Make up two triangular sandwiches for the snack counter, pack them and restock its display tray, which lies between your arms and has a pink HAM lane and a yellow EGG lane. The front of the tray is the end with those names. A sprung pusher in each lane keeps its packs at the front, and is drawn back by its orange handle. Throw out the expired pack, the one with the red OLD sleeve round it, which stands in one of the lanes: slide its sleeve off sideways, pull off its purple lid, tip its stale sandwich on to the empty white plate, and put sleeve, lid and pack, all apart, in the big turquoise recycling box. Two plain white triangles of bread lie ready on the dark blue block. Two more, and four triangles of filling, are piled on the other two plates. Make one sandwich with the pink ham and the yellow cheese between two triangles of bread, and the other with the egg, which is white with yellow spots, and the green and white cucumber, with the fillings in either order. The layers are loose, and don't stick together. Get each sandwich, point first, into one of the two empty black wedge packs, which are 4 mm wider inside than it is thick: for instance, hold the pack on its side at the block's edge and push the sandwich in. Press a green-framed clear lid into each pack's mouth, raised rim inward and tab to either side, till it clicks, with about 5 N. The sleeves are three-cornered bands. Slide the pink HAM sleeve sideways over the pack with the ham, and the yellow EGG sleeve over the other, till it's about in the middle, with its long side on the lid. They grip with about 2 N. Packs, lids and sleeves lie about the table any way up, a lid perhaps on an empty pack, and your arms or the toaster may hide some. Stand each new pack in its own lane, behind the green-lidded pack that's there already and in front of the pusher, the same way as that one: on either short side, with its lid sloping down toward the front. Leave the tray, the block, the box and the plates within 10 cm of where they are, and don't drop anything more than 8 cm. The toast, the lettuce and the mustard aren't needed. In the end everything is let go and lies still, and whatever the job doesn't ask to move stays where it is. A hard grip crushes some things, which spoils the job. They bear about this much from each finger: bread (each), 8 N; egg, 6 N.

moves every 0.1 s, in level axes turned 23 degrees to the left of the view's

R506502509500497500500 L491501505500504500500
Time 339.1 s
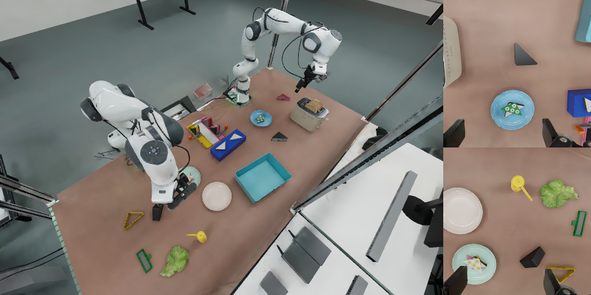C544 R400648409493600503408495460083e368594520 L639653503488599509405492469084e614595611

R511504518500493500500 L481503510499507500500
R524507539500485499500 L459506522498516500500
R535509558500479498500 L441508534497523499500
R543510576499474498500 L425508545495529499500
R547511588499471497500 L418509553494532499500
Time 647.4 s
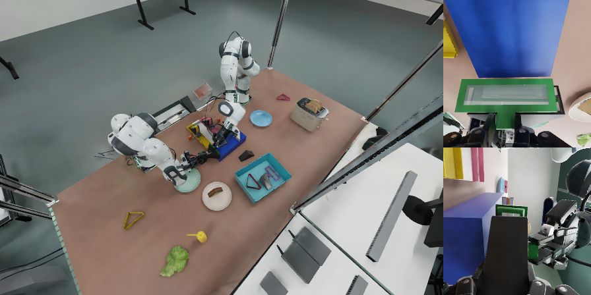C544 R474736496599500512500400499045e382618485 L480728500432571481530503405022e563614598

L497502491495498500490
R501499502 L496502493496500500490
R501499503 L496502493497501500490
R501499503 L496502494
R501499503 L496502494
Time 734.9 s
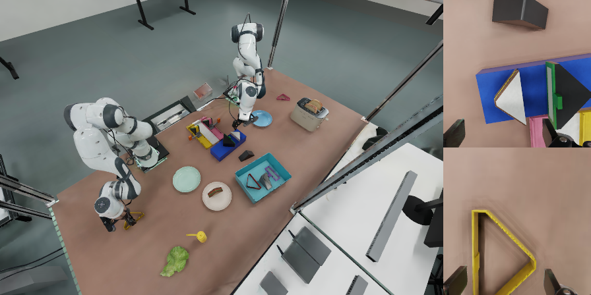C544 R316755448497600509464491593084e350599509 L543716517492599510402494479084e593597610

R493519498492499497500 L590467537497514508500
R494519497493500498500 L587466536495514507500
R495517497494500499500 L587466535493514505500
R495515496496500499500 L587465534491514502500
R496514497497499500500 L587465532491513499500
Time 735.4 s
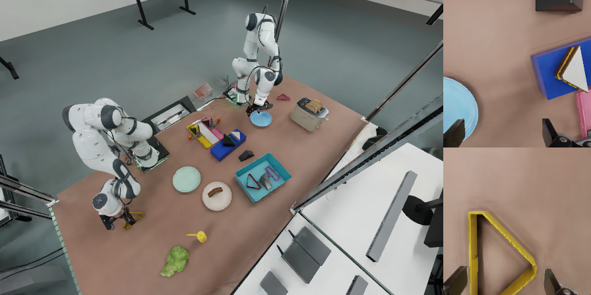C544 R315757448500600502464498593084e348599509 L578708529490599509401491495084e626595626

R495513496 L587464530490512496500
R495512497 L579466525491510494500
R495512497 L572469521491509492500
R495512498 L553475513492506493500
R496509498 L537481507493504493500
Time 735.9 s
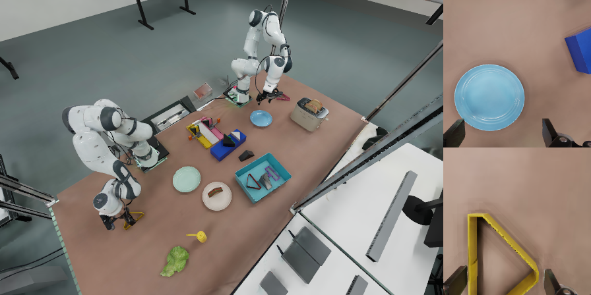C544 R315760448500600500463500593084e347600507 L603700539495600506400495507084e643601646

R497505498 L522486501494503495500
R498501497 L514489498495502495500
R499497495 L511490495495501495500
R499496496 L510490495495501495500
R500497497 L511490494495500496500
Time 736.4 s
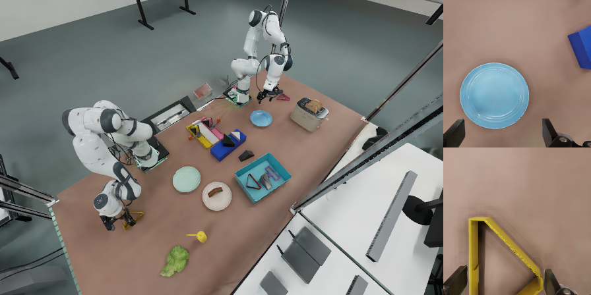C544 R314761447499600500463500593084e347601505 L605699540497600504400497509084e644603649

L511490494495500496500
R501499502 L509491495496499497500
R502499502 L506492497497499498500
R502499502 L503495498
R502499502 L501497499
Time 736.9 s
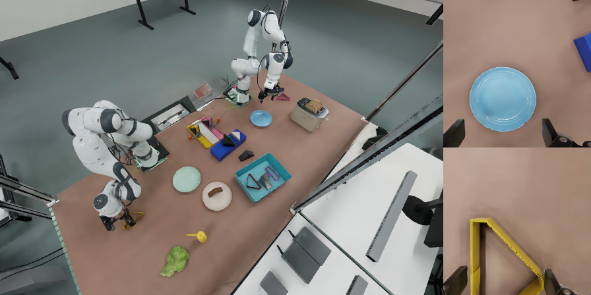C544 R314761447500600500463500593084e347601505 L608696539500600500400500510084e643603651

R501499502
hold
hold
hold
hold
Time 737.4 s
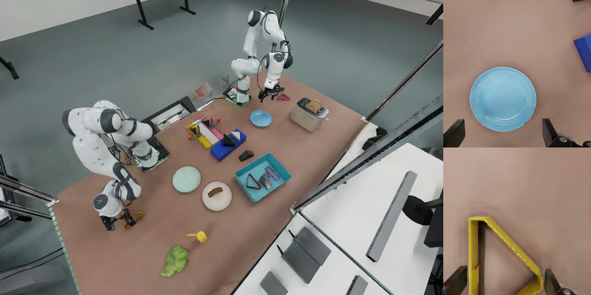C544 R314761447500600501463499593084e347601505 L608696539500600500400500509084e644603651

hold
hold
hold
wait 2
R501499500500500500460
R501499500500500500460
